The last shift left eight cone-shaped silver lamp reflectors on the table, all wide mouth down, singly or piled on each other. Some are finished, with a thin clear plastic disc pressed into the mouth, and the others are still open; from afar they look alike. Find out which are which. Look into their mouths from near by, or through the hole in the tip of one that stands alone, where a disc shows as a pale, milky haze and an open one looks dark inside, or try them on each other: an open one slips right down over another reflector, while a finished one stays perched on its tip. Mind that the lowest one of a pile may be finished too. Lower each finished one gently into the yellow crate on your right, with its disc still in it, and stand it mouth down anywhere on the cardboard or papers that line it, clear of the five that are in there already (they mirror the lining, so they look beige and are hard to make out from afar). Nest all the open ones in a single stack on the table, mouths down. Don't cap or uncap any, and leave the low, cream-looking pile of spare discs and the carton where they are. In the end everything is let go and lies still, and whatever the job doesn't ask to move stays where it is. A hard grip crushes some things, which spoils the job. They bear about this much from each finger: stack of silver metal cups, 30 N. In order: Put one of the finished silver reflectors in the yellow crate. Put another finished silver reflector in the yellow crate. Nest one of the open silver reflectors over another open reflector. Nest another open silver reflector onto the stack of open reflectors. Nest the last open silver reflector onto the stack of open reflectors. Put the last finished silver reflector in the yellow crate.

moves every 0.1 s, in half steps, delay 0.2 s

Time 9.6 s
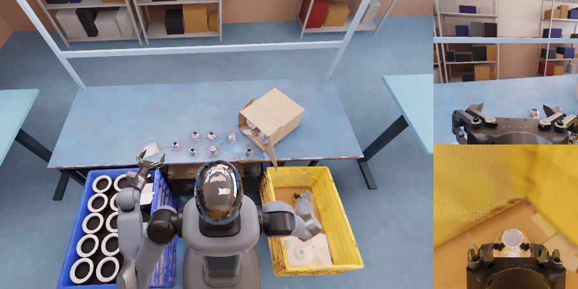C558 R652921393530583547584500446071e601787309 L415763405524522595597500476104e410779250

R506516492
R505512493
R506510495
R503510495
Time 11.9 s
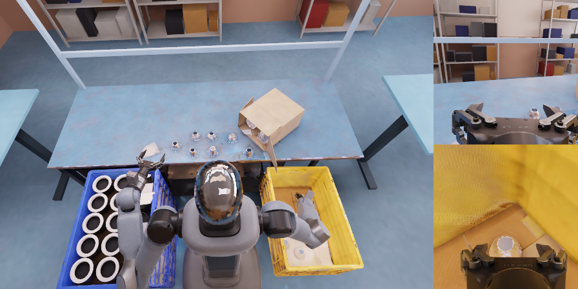C558 R654908389532584545583498444086e610779295 L415763405524522595597500476104e410779250

R437384492506484500500e536436411
R422386479506482500500
R412382479507480499500
R404386473506480500500
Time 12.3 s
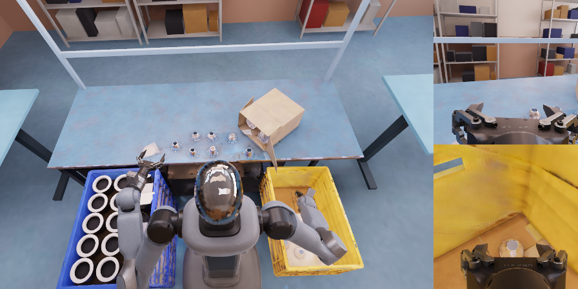C558 R644886386529582549587499451086e618766279 L415763405524522595597500476104e410779250

R402384472507480502500
R404384473508480500500e515418441
R403390469506480500500e505424442
R393400470506480500500
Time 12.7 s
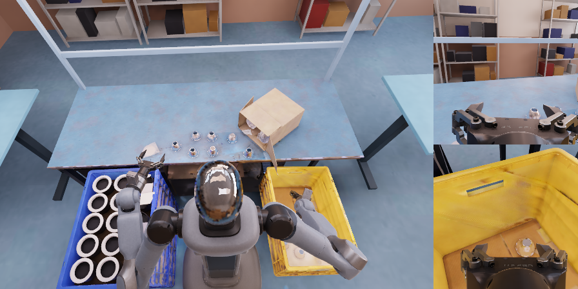C558 R627863379522580556593500463086e624749267 L415763405524522595597500476104e410779250

R384408475506480500500
R372424480506482500500
R365434484507482499500
R355456485506482500500
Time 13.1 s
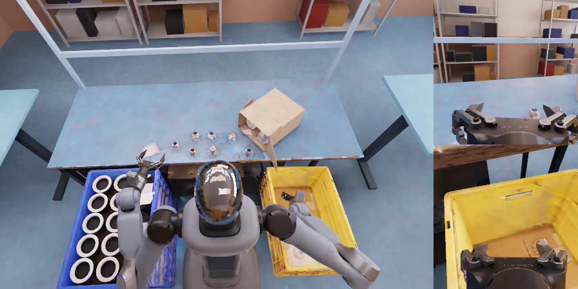C558 R606845374516578561597499475086e624739259 L415763405524522595597500476104e410779250

R352470490504482502500e482540495
R352474509505480503500e474568501
R353472518507482502500
R360464539506482500500
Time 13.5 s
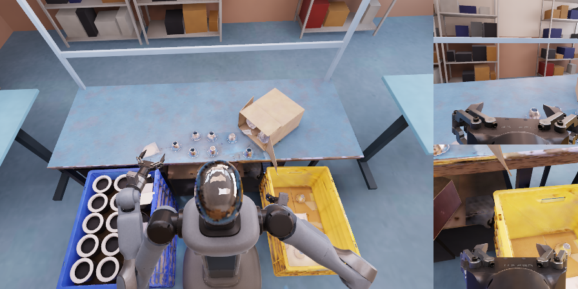C558 R577839371508576564599499489086e622745259 L415763405524522595597500476104e410779250

R362458553503480503500
R378446577503478503500
R385444584501480501500
R397444589501482501500
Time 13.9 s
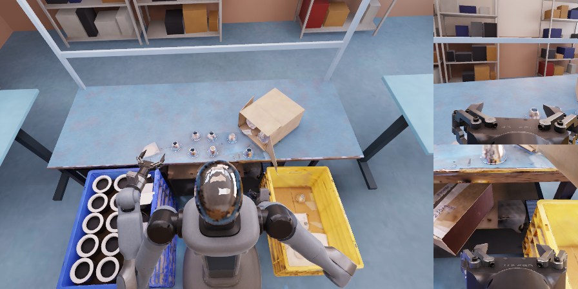C558 R551833379498577564600499503086e615764268 L415763405524522595597500476104e410779250

R402446585501482501500e492564657
R419452580503484500500e521524680
R429458577503482497500
R425462575501482499500
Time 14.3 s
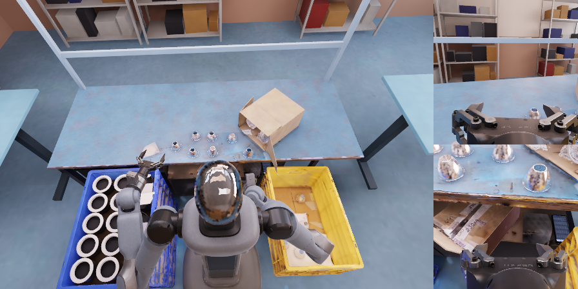C558 R531824394490577563599500516086e609780293 L415763405524522595597500476104e410779250

R418460579500484500500e483488665
R413458586501482499500e474474673
R407458594503480497500
R407464591500482497500
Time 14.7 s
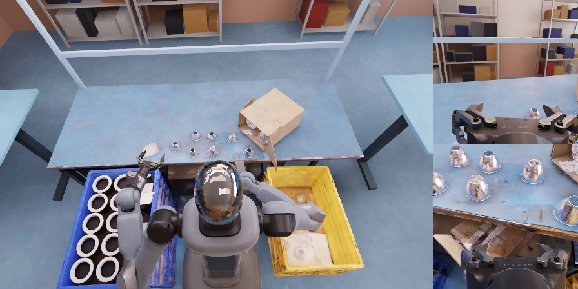C558 R514817408481578560596501529086e606778325 L415763405524522595597500476104e410779250

R410468588499484499500e454442640
R436474573501488499500e468442606
R454480557501490499500
R471492531
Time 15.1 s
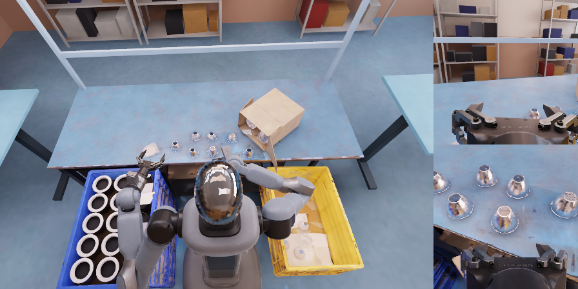C558 R496810424475579556591500540086e599770350 L415763405524522595597500476104e410779250

R482492519e495466537
R493498507e504468526
R500496508
R501500504
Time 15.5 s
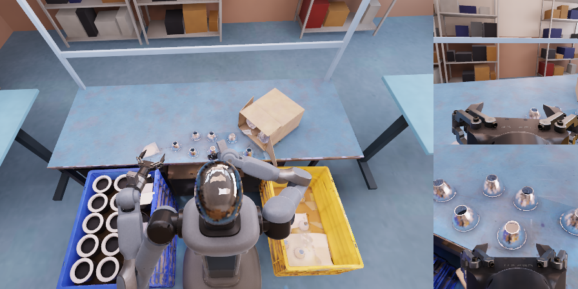C558 R492809427474579555590500543086e596765358 L415763405524522595597500476104e410779250

R500498503
R500498503
R501498504
R500498503
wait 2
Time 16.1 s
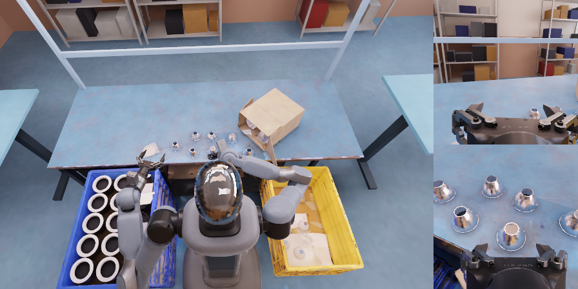C558 R492809428474579555590500543086e597764359 L415763405524522595597500476104e410779250

hold
R497510511
R492520521
R483542532e487480525
R478554541e483474532
R488554540
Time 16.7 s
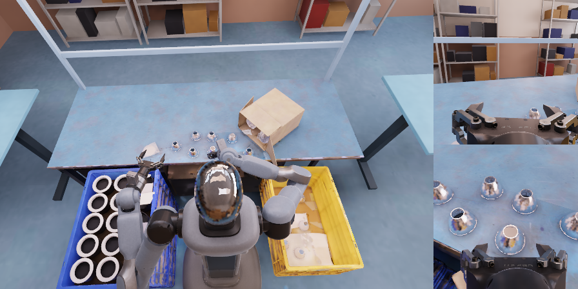C558 R489813431473579555590501543086e595763361 L415763405524522595597500476104e410779250

R491550532
R493540517e490482519
R494534508e496472522
R498514507501498499494
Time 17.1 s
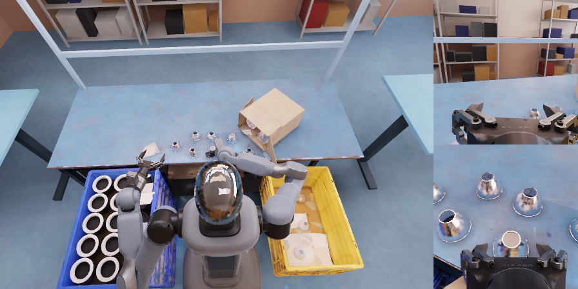C558 R487823438473579556591501543086e592760365 L415763405524522595597500476104e410779250

R500506503500498500494
R499502499500500500487e502482511
R501500499499500499487e501482510
R503500500499500499487
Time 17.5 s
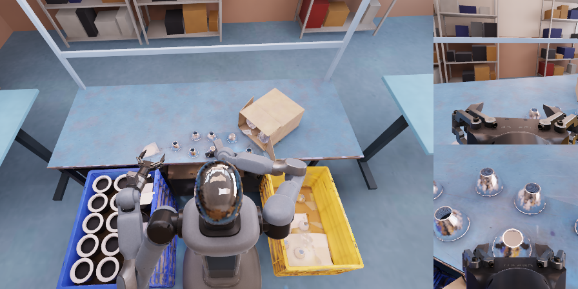C558 R487825439473579556590500543079e592757367 L415763405524522595597500476104e410779250

R500500500500500500489
R500502500500500500493
R500502497500500500494
R500502497500500500494
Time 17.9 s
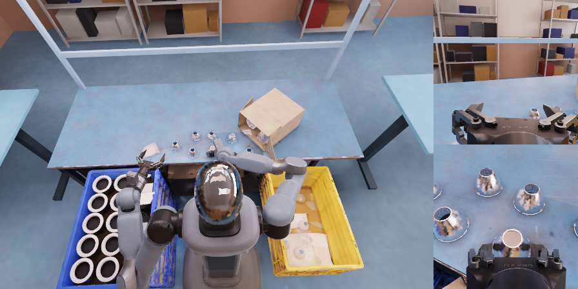C558 R487824439474579556590500543070e592756368 L415763405524522595597500476104e410779250

R500502497500500500504
hold
R502484496
R503466495
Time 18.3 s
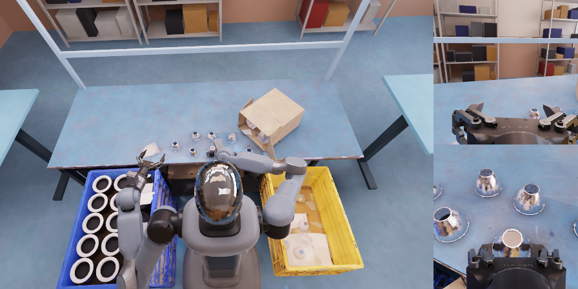C558 R487824439474578556590500543070e593755368 L415763405524522595597500476104e410779250

R516460485501502501500
R530460476e537464496
R542478460501502501500e549464486
R548484457506502500500
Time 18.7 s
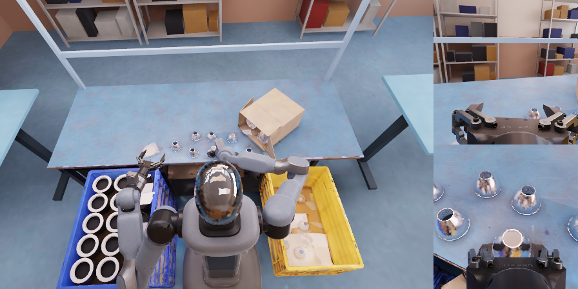C558 R491820435474579555591501542070e596753366 L415763405524522595597500476104e410779250

R535494461
R522496470
R508494488
R503496497e503490503
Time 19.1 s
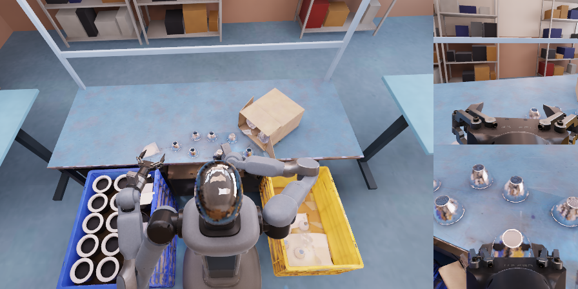C558 R499818428475578557591500541070e604749363 L415763405524522595597500476104e410779250

R497496500e498490507
R497492503
R497494503
R497496503
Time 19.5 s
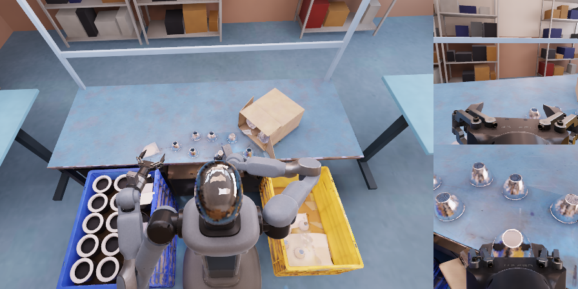C558 R499818427475578557591499541070e606748362 L415763405524522595597500476104e410779250

R498496504
R498496504
R500498503
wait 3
R515498487500502500500
R530498473
R554500446500504500500
R571502426
R588510406500504500500
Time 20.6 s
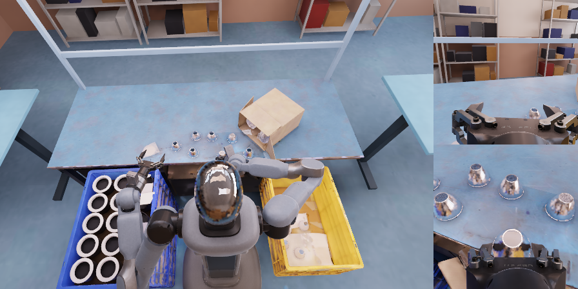C558 R505817424476577559592500539070e612746357 L415763405524522595597500476104e410779250

R594514398
R593528391499502501500
R594534395500504503500e568468378
R593546393499506501500e558462379
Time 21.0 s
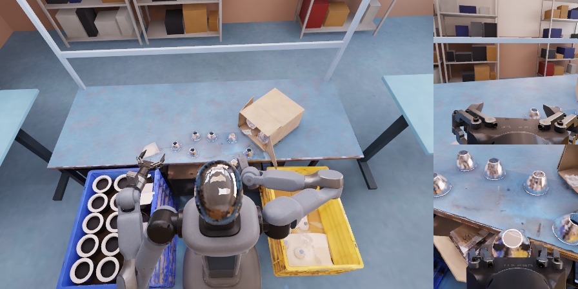C558 R525819407477576561593499536070e626740339 L415763405524522595597500476104e410779250

R595554396497506500500
R592556399499504501500
R601558402497506500500
R609556411496508498500
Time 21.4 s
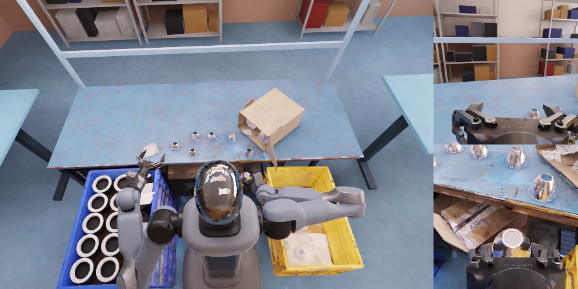C558 R544827388478574564595500533070e636729318 L415763405524522595597500476104e410779250

R619552426497508500500
R633544445496512498500
R644540460493518495500
R643530483493520498500
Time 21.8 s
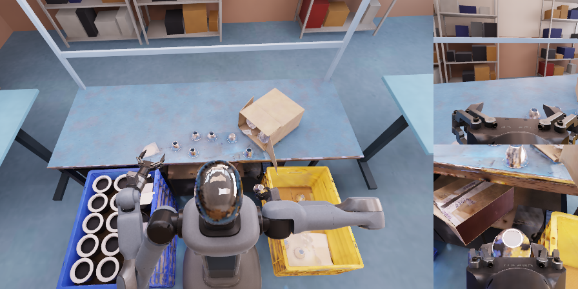C558 R566836374481574564596501527070e639715305 L415763405524522595597500476104e410779250

R646528493493520498500
R644536511495520497500
R638550522495520497500e499498514
R620574532496520498500e503534530
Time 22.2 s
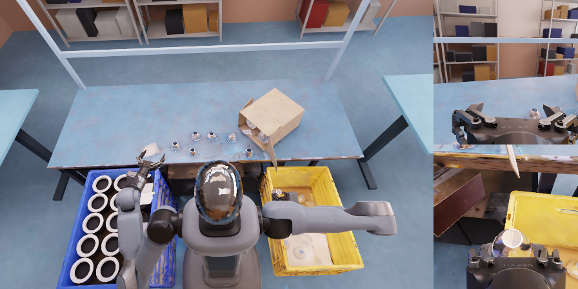C558 R594842372490577563599502513070e639708300 L415763405524522595597500476104e410779250

R605596530493520498500
R582612534493520498500
R573616542495520497500
R557624546494520500500
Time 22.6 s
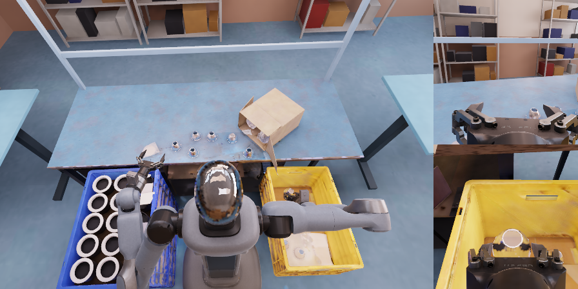C558 R614859380499580561600502498070e639718306 L415763405524522595597500476104e410779250

R557624549494520500500
R554626546496520498500
R553626541495520497500e458624516
R541632525496514498500e447626507
